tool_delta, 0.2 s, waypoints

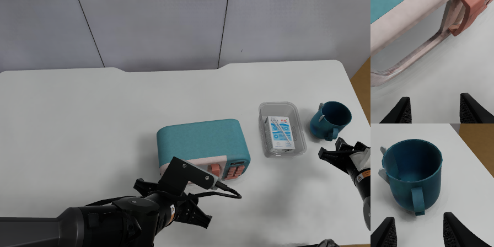R 392 578 269, 21 53 82, 96 3 -27, 35. L -6 588 154, 28 87 41, 87 -5 -49, 37. Camera 720, 0 87 49, 100 0 0

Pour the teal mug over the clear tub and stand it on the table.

done
